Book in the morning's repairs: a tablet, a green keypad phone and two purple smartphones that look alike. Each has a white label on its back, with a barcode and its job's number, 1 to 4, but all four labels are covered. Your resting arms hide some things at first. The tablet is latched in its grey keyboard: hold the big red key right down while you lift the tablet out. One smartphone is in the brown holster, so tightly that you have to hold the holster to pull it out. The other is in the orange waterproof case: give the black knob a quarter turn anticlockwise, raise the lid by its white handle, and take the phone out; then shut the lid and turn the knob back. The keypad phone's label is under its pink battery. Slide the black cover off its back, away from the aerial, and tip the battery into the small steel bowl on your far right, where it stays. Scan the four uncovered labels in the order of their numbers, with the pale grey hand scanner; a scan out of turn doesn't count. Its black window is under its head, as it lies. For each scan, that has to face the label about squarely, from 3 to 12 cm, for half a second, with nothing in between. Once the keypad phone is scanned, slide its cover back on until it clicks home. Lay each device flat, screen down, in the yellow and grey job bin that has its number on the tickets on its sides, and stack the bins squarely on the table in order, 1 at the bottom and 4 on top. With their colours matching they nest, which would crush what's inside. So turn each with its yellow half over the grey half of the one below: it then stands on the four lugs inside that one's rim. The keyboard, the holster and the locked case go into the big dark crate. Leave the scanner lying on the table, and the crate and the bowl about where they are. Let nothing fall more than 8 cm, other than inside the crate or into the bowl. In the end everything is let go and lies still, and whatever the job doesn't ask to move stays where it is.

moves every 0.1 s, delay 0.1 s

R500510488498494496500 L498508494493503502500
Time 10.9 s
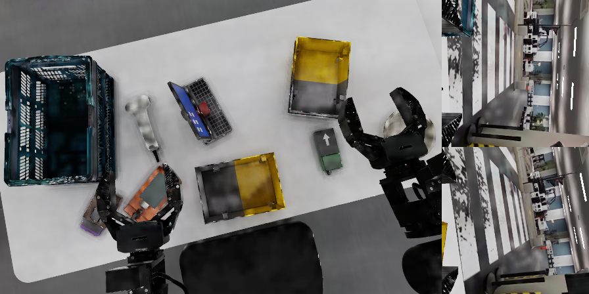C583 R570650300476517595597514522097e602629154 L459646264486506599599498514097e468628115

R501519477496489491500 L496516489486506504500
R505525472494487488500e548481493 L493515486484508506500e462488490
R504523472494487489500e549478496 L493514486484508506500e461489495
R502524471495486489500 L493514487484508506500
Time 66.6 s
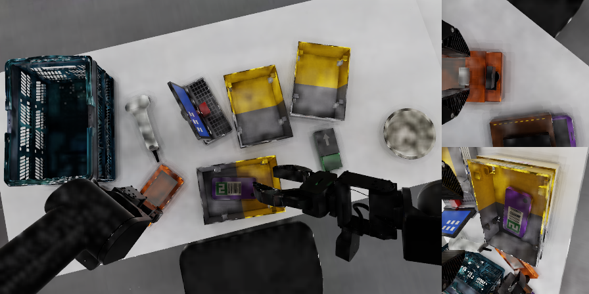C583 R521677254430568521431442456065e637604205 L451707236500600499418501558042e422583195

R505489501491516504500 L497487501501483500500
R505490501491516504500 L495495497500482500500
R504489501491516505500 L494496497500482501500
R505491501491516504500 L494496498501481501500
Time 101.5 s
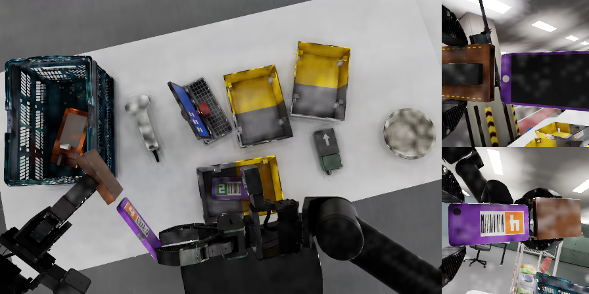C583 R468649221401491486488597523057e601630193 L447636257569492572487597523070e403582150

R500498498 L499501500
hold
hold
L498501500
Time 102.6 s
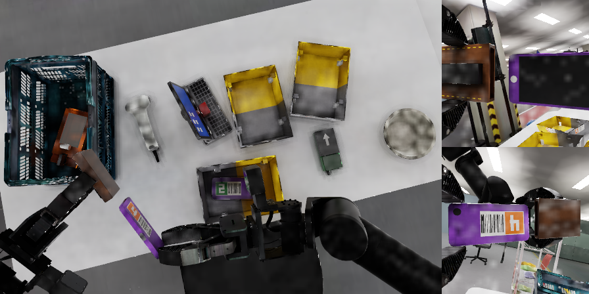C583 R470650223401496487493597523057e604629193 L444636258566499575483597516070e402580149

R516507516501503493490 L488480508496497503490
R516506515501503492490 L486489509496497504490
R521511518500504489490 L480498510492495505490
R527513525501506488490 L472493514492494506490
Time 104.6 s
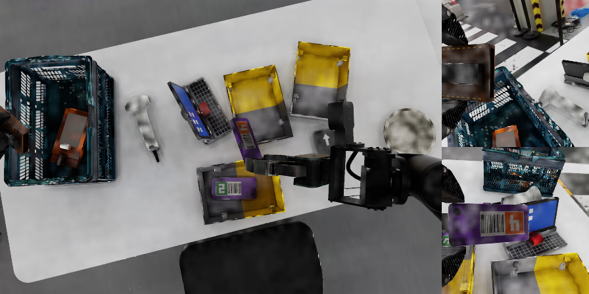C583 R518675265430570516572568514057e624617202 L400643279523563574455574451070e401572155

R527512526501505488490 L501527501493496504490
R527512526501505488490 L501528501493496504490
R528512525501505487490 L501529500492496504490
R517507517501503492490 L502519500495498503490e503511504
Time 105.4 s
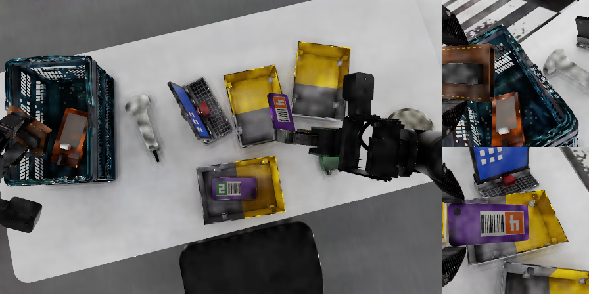C583 R538684282458587524590542505057e621614210 L398662279505578563454558432070e403579161

R526512526500505487490e486501512 L498530500492495505490
R523510524500505488490 L499529500493496505490
R524509525501505488490 L500529500493496504490
R526510525501505487490 L499530500492495504490
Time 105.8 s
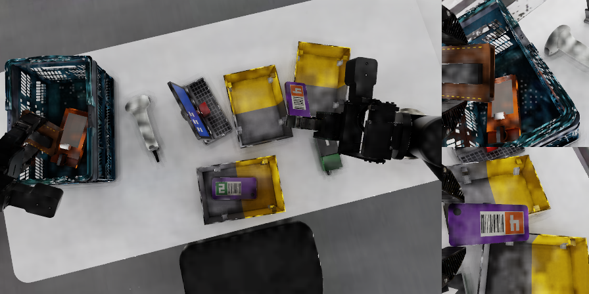C583 R548689291476593527597525498057e617614214 L397673280496584554456547424070e406583167

R525511524500505488490 L499530500492495505490
R525511525500505488490 L499529500493496505490
R525511524501505488490 L499528499493496504490
R520509520501504490490 L498524499494496504490
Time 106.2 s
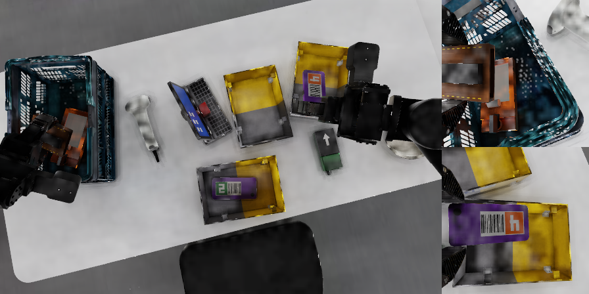C583 R559694300495596529599508492057e611613220 L396684280487589545459536416070e411588175

R515507515500503492490 L499519500495497503490
R508502509500502496490 L499517499495498503490
R502499504 L499516500496498503490
L499513501497498502490
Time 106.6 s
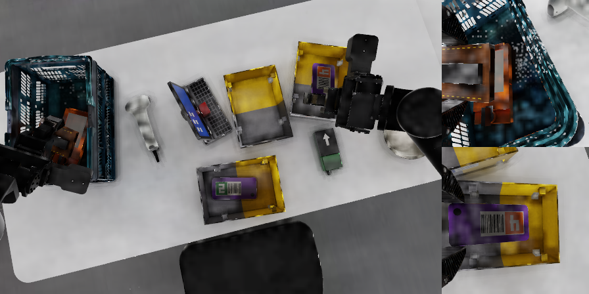C583 R564697305504596529599500488057e607611223 L395692280481591537461528412070e416591181

L499511500497498502490
L499509500497498502490
L500507501
L500507501498499502490
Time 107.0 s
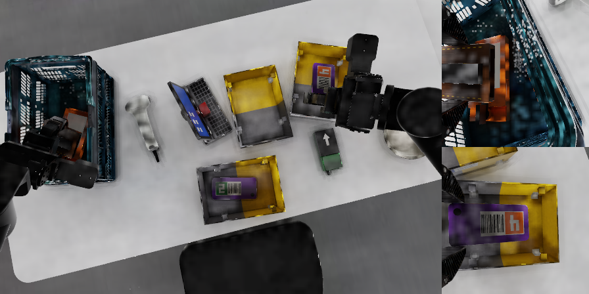C583 R564696305504596529599500488057e607611224 L395696280478592533463524410070e419593184

L499508501498499502490
L502506502
L500502501499500501518
L500501501500500501518
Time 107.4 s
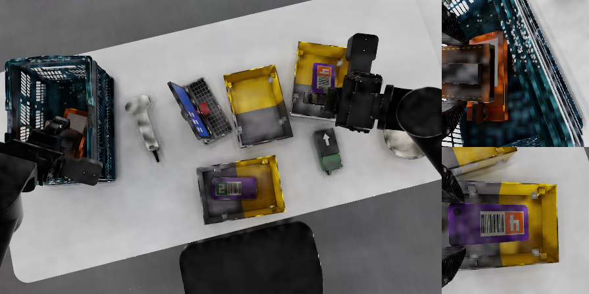C583 R564696305504596529599499488057e607611224 L394698280476592531464521409070e422595187

L502500501500500500516
L502501501500501500508
hold
hold
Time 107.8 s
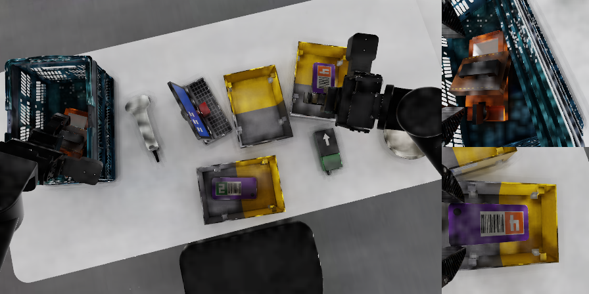C583 R564696305504596529599499488057e607611224 L394698280476592531464521409087e422595187

hold
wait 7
R501510500 L500485500
R501519500502500500490 L500470500
R501524497 L500460502
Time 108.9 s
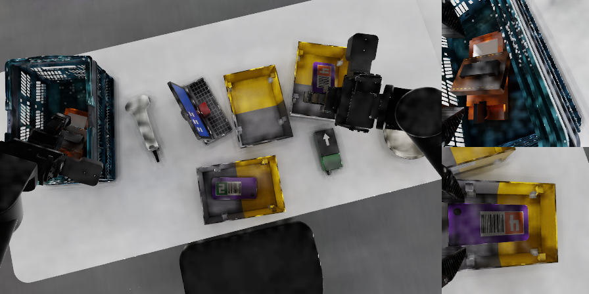C583 R564698306504595531599500488057e607612224 L395695279475592530463520409087e421593186

R500517494 L502475502
R501516495500499500460 L512480500499498496500
R500520498501499500463 L521478496497496494500
R501523495500500499478 L520473500498497494500
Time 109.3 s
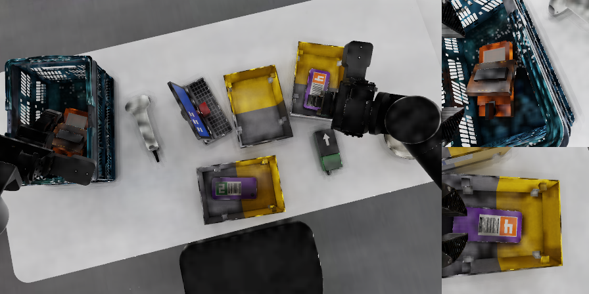C583 R564704306504594533599500488017e606613223 L398685279478593528466519408087e416589182

R500500500500500500489 L500500500500500500500
R500500500 L500500500500500500500
R500502502 L505501494
R501505497 L505495501
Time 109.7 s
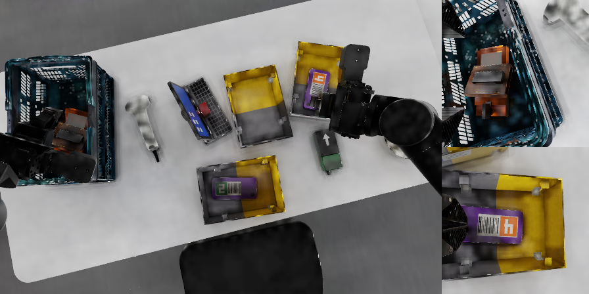C583 R564707307504594533599500488000e605613223 L401682279480594527467519407087e415588182

R499502498 L498498499
R499501498 L498499499
R499501498 L498496500
R499501498 L499493501501499499500
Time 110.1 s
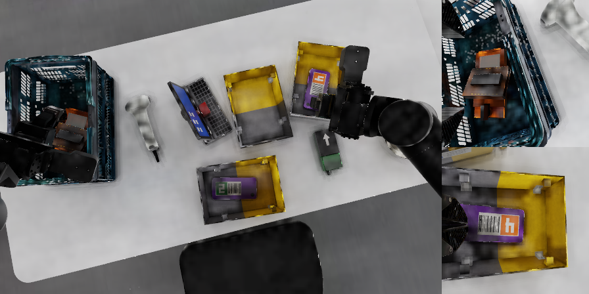C583 R565707306504594533599500488000e604613223 L402681279481594527467519407087e414588181

R500501498 L513487499499497496500
L526484496496495493500
L534481498496496491500
L521487500499498494500
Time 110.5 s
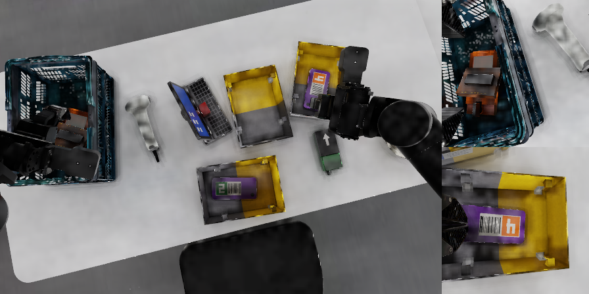C583 R564708306504594533599500488000e604613223 L408676277486597522474518405087e414587181

L521489500498497494500
L527488495496495492500
L532486498496496492500
L533488497497497492500
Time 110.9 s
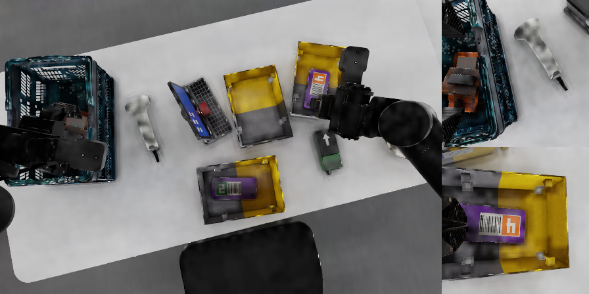C583 R564708306504594533599500488000e605613223 L418671276495598517481516403087e414586182

L535490497497496492500
L537492495496496492500
L528495496497498494500
L527498496497497494500
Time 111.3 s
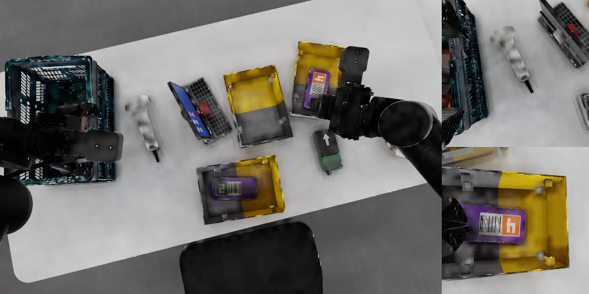C583 R564708306504594533599500488000e605613223 L432667275505599513488513402087e415587183

L532500495496496492500
L540501495496496491500
L524501496497497495500
L525501495497498494466
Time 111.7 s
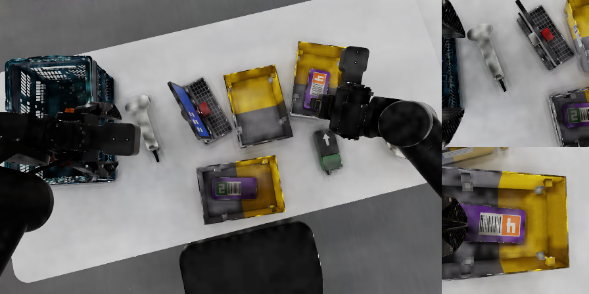C583 R564708306504594533599500488000e605613223 L444667274514599509494509401087e417589185

L531501494496496492466
L539501494495496491473e511514504
L525500496497498495489e508511502
L524504496497497495467
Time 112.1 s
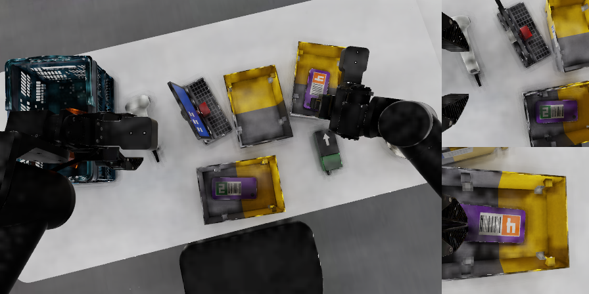C583 R564708306504594533599500488000e605613223 L456667272523597504500505400055e420592186

L530508495496496493469
L539510493496497491477
L526507495497497494492
L525510496496496493500
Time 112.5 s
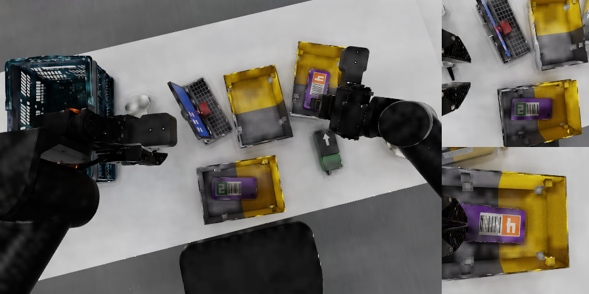C583 R564708306504594533599500488000e605613223 L467670270532595501505500400025e424596188

L530514496496495491500
L528517494496495492500
L527518494495496492500
L529519495495495491500
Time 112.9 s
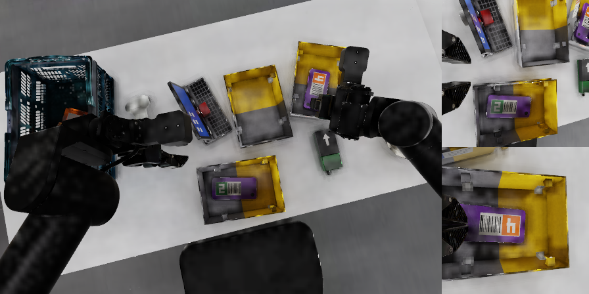C583 R564708306504594533599500488000e605613223 L478674269542591499511494401024e428601189

L529520495495495492500
L519514496497497495500
L516511497498498495500
L515510498498497495500
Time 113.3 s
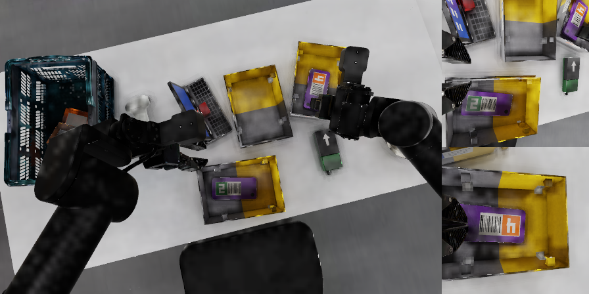C583 R564708306504594533599500488000e605613223 L488681268551586497515487402024e433605190

L515511496497497496500
L512509497498498497500
L509507498498499497500
L508506498498499497500
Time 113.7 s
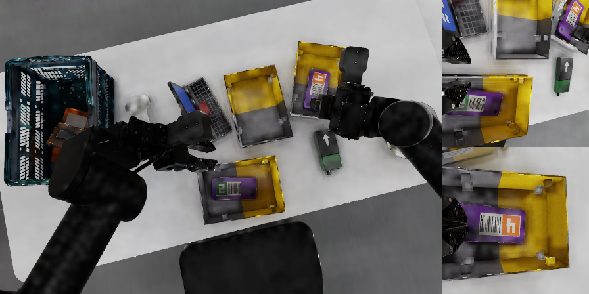C583 R564708306504594533599500488000e605613223 L493684267556583496517484403024e436608190

L507505498
L507505498499499498500
L507505498
L506505498499498498500
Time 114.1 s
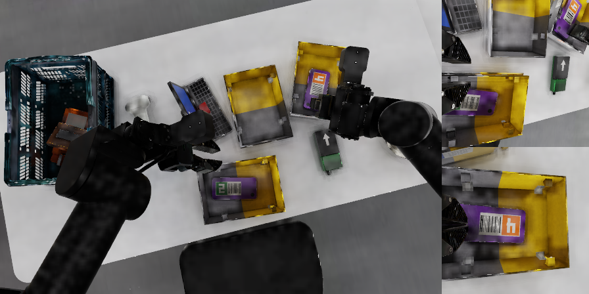C583 R564708306504594533599500488000e605613223 L496686267558581495517482403024e438609190

L505503499
L502502499
hold
hold
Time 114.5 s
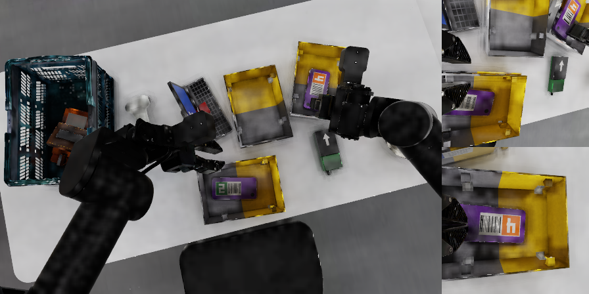C583 R564708306504594533599500488000e605613223 L497687267559581496518481403024e439610190

hold
L509512498
L516520498500501500500
L517521496
L512518497
L509515498499501500500
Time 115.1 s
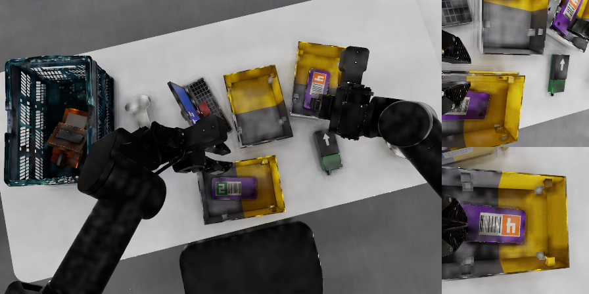C583 R564708306504594533599500488000e605613223 L503693266559580496518482403024e444611191

L509513498
L507511499
L505508499
L502505499
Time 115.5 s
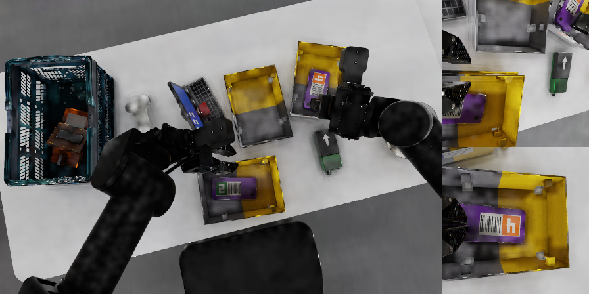C583 R564708306504594533599500488000e605613223 L506697266559580495517481403024e448612192

L503505498
L504506499
L505507498
L504507498
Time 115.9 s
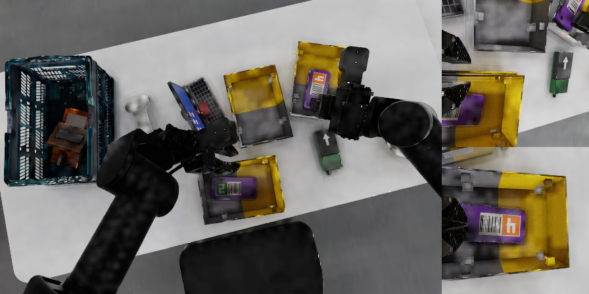C583 R564708306504594533599500488000e605613223 L508699266559580495517481403024e449613193

L502505498500501500476
L501503499500501500476
L500501499500500500485
hold
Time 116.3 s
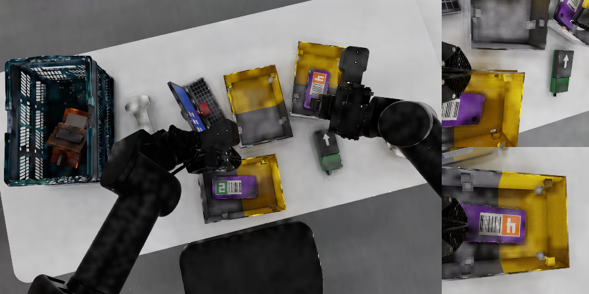C583 R564708306504594533599500488000e605613223 L509700266560580494516481403003e450613193

hold
hold
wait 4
L499494500
L499487500
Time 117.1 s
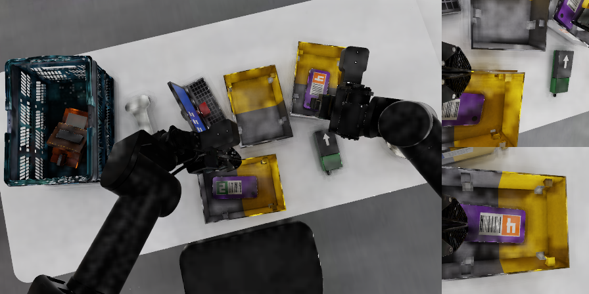C583 R564708306504594533599500488000e605613223 L509700265559580494517481403003e450613193

L501481501
L504478502
L499473501501498499498
L495468500501496499498
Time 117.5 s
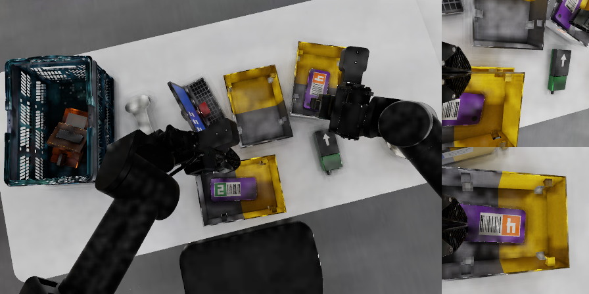C583 R564708306504594533599500488000e605613223 L507695265559581494518480404003e446613191

L484480494501491499498
L476492488501487499498
L474500484500488500498
L479498487500486499498
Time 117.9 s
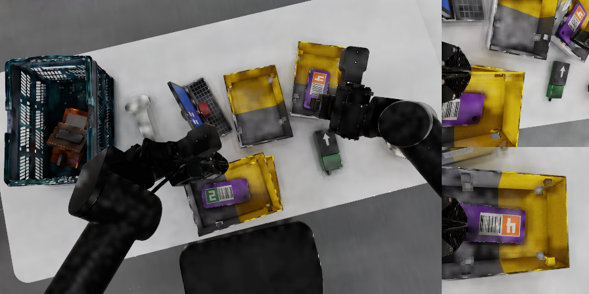C583 R564708306504594533599500488000e605613223 L499690261558581503532481407003e437614182

L480496489501482499498
L474497486501481499498
L474496485501481498498
L471497485500481499498
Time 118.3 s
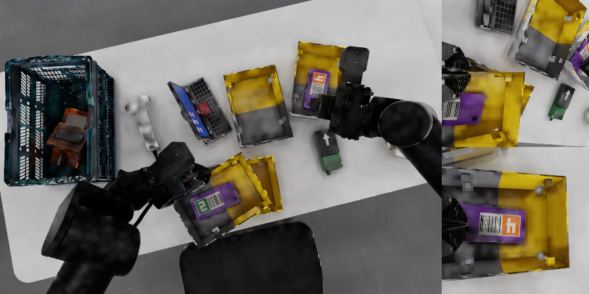C583 R564708306504594533599500488000e605613223 L488690256556581519555481418003e430616168

L470496484500481499498
L482496491501488499498
L482497491501488499498
L476496489501484499498
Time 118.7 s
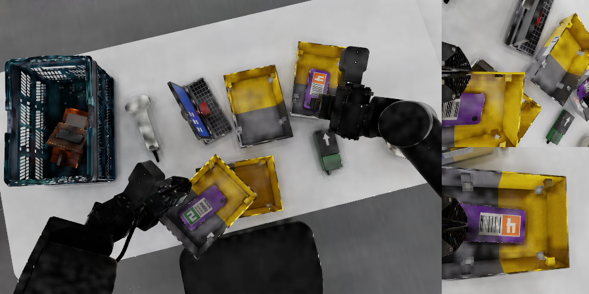C583 R564708306504594533599500488000e605613223 L477690250550581531572481433003e428618154

L480497491500489500498
L480497491501488499498
L475496489501484499498
L481499489500488499498
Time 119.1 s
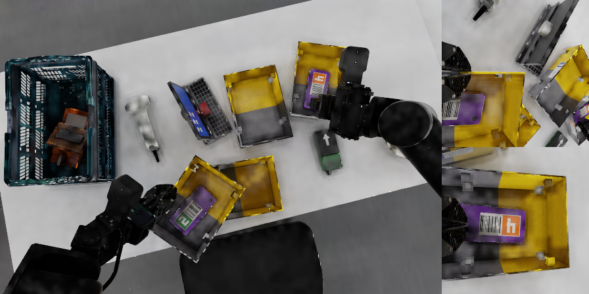C583 R564708306504594533599500488000e605613223 L467689246543581540584481449003e430620143

L482497491501488499498
L476496490501483499498
L481498491501488499498
L483498492501488499498
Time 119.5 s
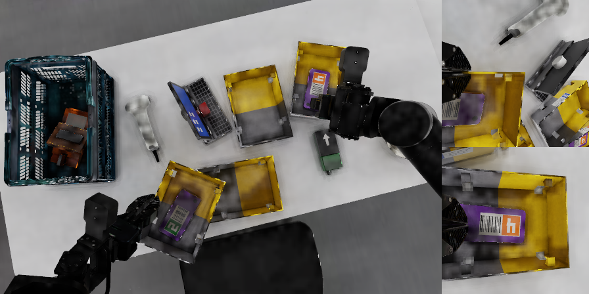C583 R564708306504594533599500488000e605613223 L458690241534581547592481466003e435622133

L477499491501483499498
L472504487501480499498
L471507487501480500498
L474514488501480500498
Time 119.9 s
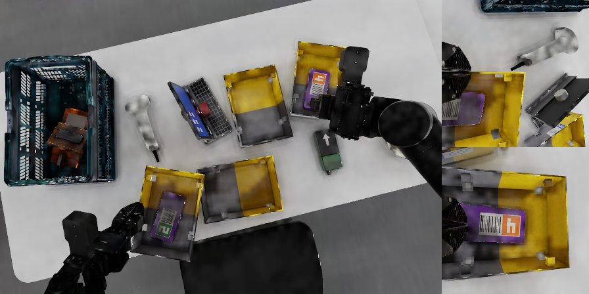C583 R564708306504594533599500488000e605613223 L448691236522581555598481489003e443625125

L478517491501482499498e525505487
L486515492500487499498e516502492
L489514496500492500498
L494513500501494499498
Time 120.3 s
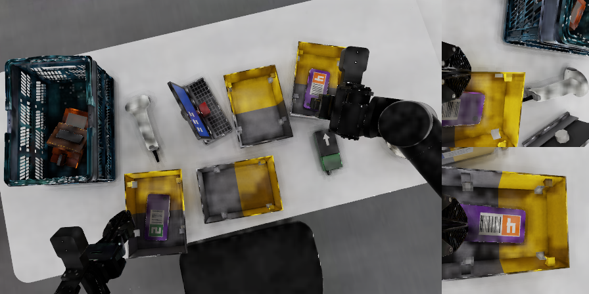C583 R564708306504594533599500488000e605613223 L440698231509581558598482510003e453627120

L495512499501494499498
L497509499501495499498
L497507500501496500498
L497506501501497500498
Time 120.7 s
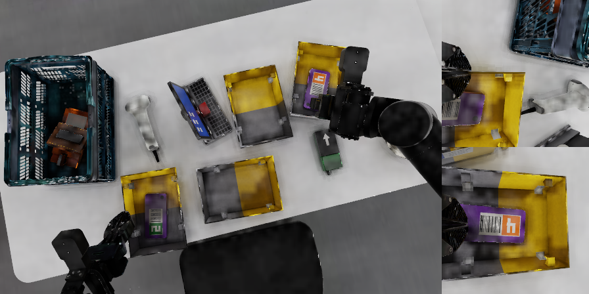C583 R564708306504594533599500488000e605613223 L438703230505581558597481517003e456627119

L499503502e496499499
L500503502e493498499
L500504502
L502506502
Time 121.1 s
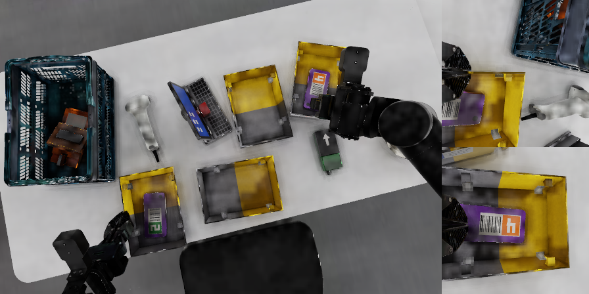C583 R564708306504594533599500488000e605613223 L437705230504581559596481519003e455627119

L502504503
L501501503501500500521
L501500502500500500521
L501500502500500499518
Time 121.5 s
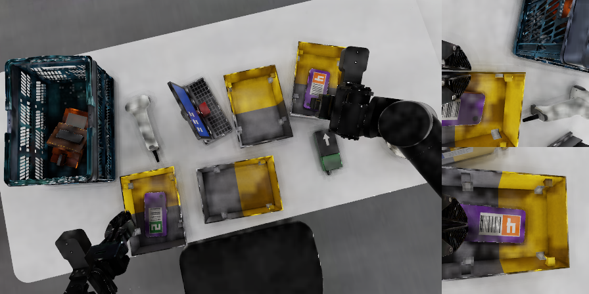C583 R564708306504594533599500488000e605613223 L437707230504581559596482519011e455627119

L501499503501500499507
L501498503
hold
hold
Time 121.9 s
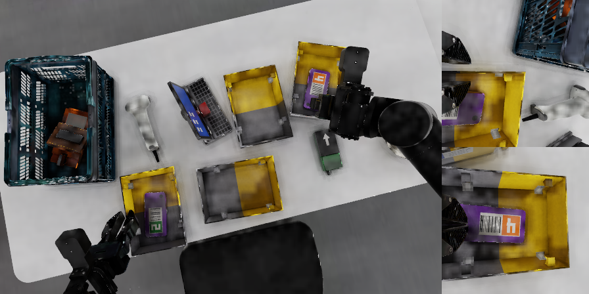C583 R564708306504594533599500488000e605613222 L437707231504580559596481519023e455627118

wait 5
R501482500500500500514 L499482487
R501464500500500499510 L498464473
R511465506506501503510 L495474479
R520477507511501506500 L495492491
R532491502512502505511 L499501498
